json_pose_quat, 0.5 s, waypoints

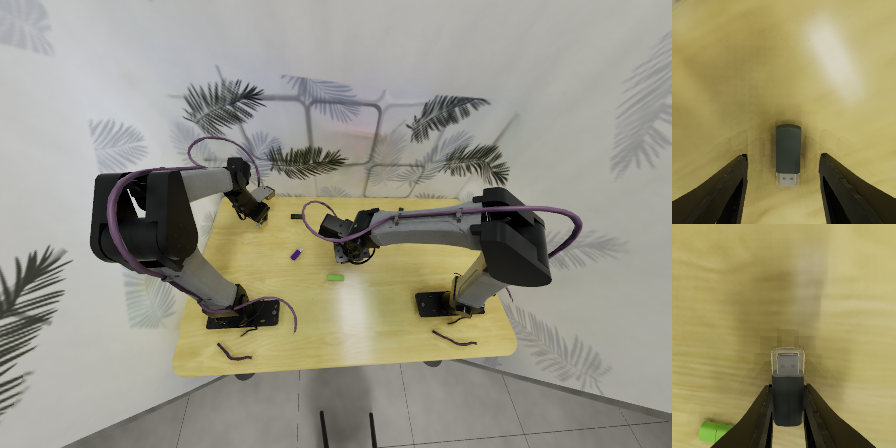R 165 -7 31, 11 5 -99, 14 -99 -3, 18. L 334 312 33, 14 -4 -99, -53 -85 -4, 45. Camera -46 61 645, 48 -5 -88, -5 -100 3
{"right": {"position": [0.165, -0.007, 0.031], "rotation": [0.021, -0.996, -0.068, -0.059], "gripper": 0.018}, "left": {"position": [0.334, 0.312, 0.033], "rotation": [0.001, 0.959, -0.274, 0.075], "gripper": 0.045}}

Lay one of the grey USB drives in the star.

{"right": {"position": [0.163, -0.005, 0.029], "rotation": [0.024, -0.995, -0.075, -0.059], "gripper": 0.012}, "left": {"position": [0.331, 0.311, 0.028], "rotation": [0.003, 0.960, -0.273, 0.065]}}
